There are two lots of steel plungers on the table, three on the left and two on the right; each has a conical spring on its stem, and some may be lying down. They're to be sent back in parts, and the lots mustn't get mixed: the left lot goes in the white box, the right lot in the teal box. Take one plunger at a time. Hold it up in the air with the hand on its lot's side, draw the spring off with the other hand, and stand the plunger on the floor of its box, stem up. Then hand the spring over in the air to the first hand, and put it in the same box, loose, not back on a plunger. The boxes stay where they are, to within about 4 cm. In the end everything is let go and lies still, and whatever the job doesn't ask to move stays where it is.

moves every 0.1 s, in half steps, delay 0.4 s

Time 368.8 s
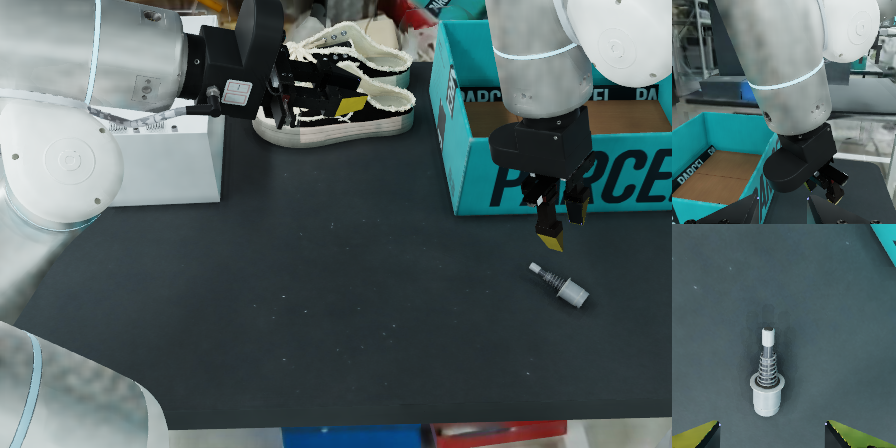C549 R576678401528593477564500577050e641558342 L509622407592534521523500403025e381648300

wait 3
R501518497494502494500
R503536494489502488500
R509562488481502478500
R516578482476504472500
R518566483480500476500
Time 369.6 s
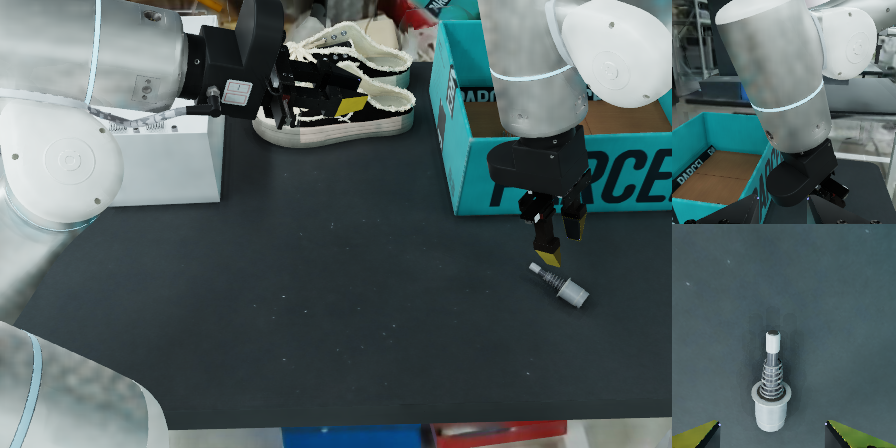C549 R577682400529592475565500576050e639561347 L509622407592534521523500403025e381648300

R520546487486500483500
R516522491493500490500
R508508498
hold
hold
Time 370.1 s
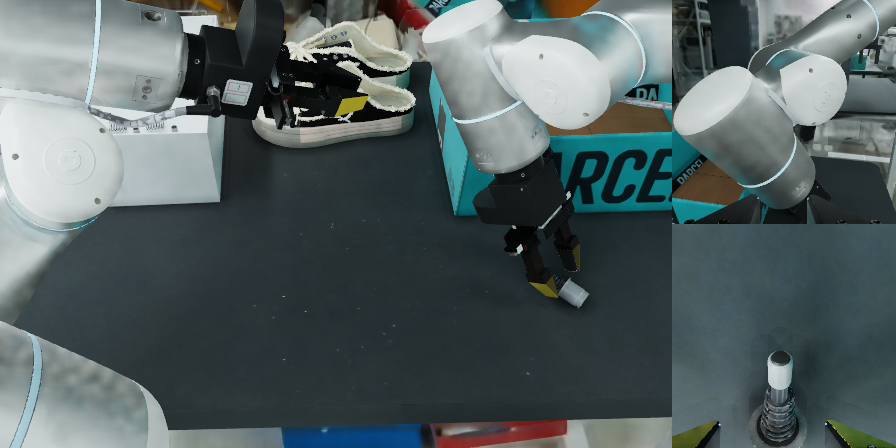C549 R580696397545581461566500576050e629565360 L509622407592534521523500403025e381648300

R502500499500500500460
R502500499500500500460
R501500497500500500464
R499500498500500500470
R500500500500500500470
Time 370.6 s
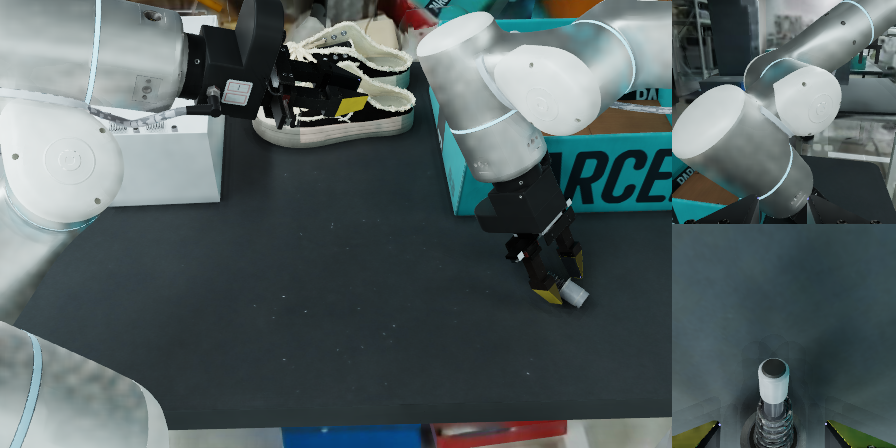C549 R581697396546580461566500576037e627566363 L509622407592534521523500403025e381648300

R500500500500500500470
R500484500503496505490
R500466500507490510490
R499434503515482519490
R495412503519476526490
R488386502525470539490
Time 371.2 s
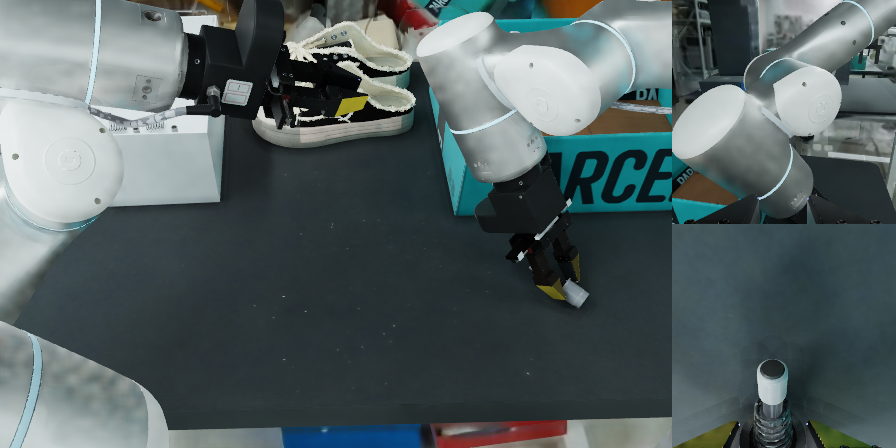C549 R581696396545580461564500576031e629564359 L509622407592534521523500403025e381648300

R481372503529464546490
R469378506529468553490
R455394509527470558490
R445414512523472563490 L506500499
R441426514519474565490 L513502500
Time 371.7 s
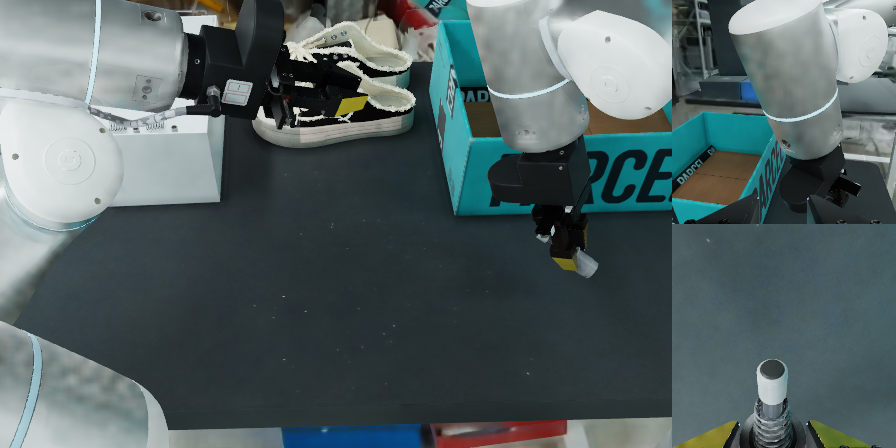C549 R579675398528595485542501591031e644561336 L509622407592534521523500403025e381648301

R434438517513476566490 L527504499
R431446519508478566490 L536504499
R427448524505478568490 L546506498
R430448526503476569490 L552508499
R430450526498476567490 L555510500
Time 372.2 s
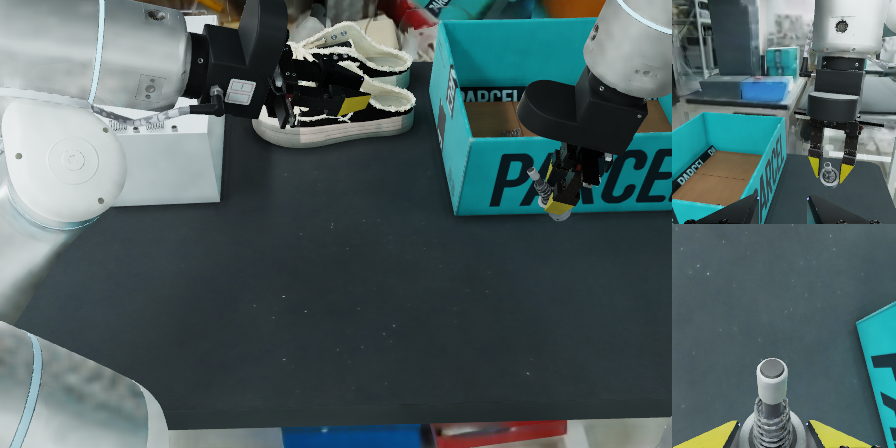C549 R563654401473596503513500599031e658579304 L511622407591535522523500403025e382648303

R430454526492476566490 L555510500
R438462524492478557490 L546508500
R446468522491484546490 L538508500
R463478516492488532490 L526508502
R473484513496490522490 L519506501
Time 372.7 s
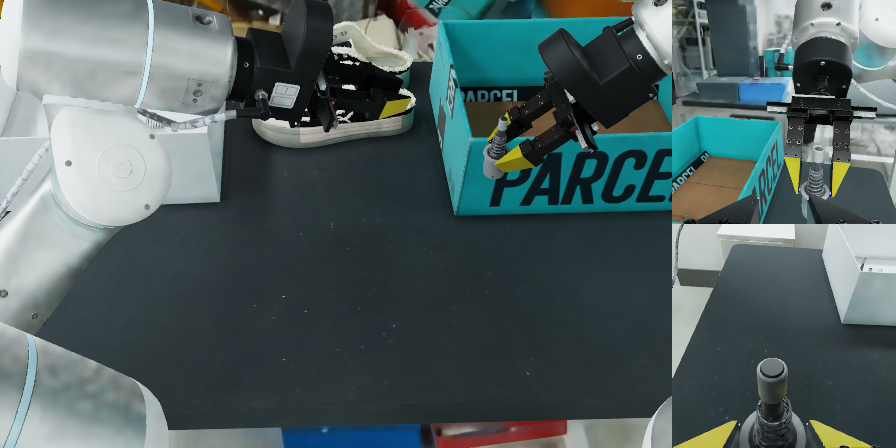C549 R544639405423563491488499599031e657609302 L523622407591534522523500403025e385650309

R487494509497496511490 L510506501
R496498505 L504504503
L502504504
L500504504
L500504504
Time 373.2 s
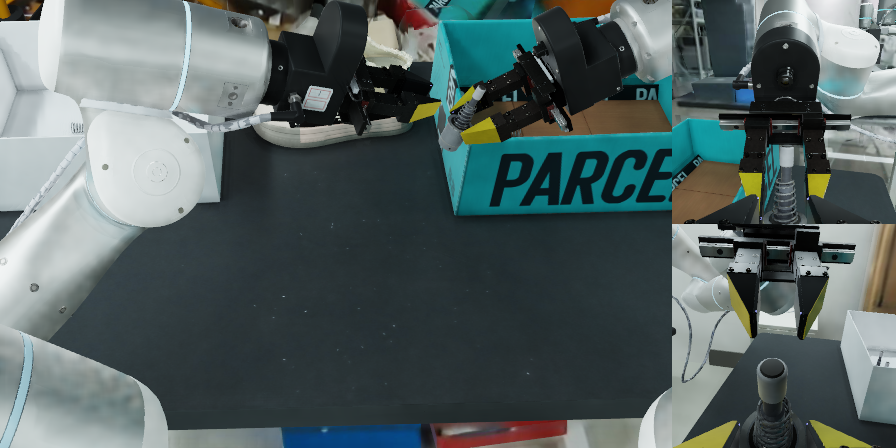C549 R535634408411540479477500597031e651624311 L529623406592534521522500402025e387652314

L499504503
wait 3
L514506504
L524510507
L541516508
L550518509
L544516506
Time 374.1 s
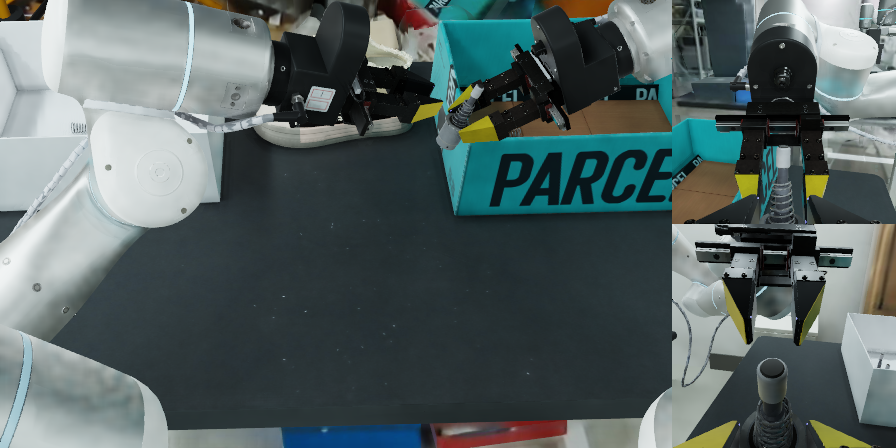C549 R535634408411540479477500597031e651625311 L529624407591534522523500403025e389652316

L534512504
L517506502
L507504501
hold
hold
